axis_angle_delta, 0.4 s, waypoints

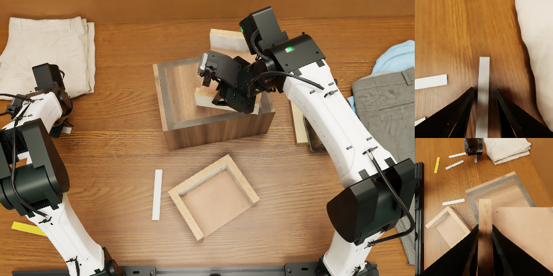R 371 -2 230, 10 57 -81, 97 -22 -4, 18. L 407 468 14, 10 55 -83, 98 -18 0, 38. Camera 27 23 907, 35 0 -94, -2 -100 -1

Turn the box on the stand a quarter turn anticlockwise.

right position: -0.5 -0.4 -3.4; rotation: 0.15 -0.13 0.98 18.1; gripper: 0.0
left position: -0.2 -0.1 -0.2; rotation: -0.58 0.80 -0.18 0.7; gripper: 3.7
